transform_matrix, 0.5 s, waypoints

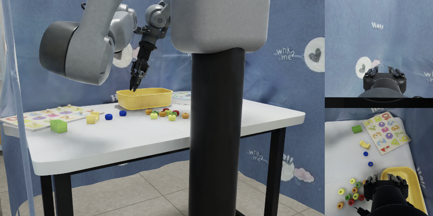R 495 12 95, 2 35 -94, 100 -5 0, 41. L 476 315 303, 81 57 -8, 58 -82 0, 39. Camera -556 464 268, 85 -48 -22, -49 -87 0
right matrix: 0.048 0.999 0.022 0.495 0.936 -0.053 0.348 0.012 0.349 0.004 -0.937 0.095; gripper: 0.041
left matrix: 0.066 0.576 0.815 0.476 0.049 -0.817 0.574 0.315 0.997 0.002 -0.082 0.303; gripper: 0.039

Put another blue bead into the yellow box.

right matrix: 0.011 1.000 0.000 0.444 0.931 -0.010 0.366 0.051 0.366 -0.004 -0.931 0.072
left matrix: 0.067 0.576 0.815 0.476 0.049 -0.817 0.574 0.315 0.997 0.002 -0.083 0.303; gripper: 0.040
